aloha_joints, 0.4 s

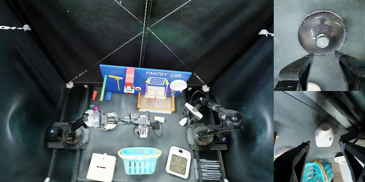R joints -85 -6 57 26 61 35, 132 -369 43, -36 34 -87, -71 -70 2, 54. L joints 5 34 -15 0 74 3, 39 -8 59, -1 4 -100, -100 -2 1, 39. Camera -231 66 1244, 45 -4 -89, 1 -100 5
[0.084, 0.594, -0.266, -0.004, 1.290, 0.047, 0.64, -1.476, -0.105, 0.997, 0.446, 1.071, 0.614, 0.88]

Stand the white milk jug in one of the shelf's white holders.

[0.081, 0.561, -0.292, 0.001, 1.312, 0.045, 0.65, -1.470, -0.055, 1.020, 0.483, 1.021, 0.576, 0.88]
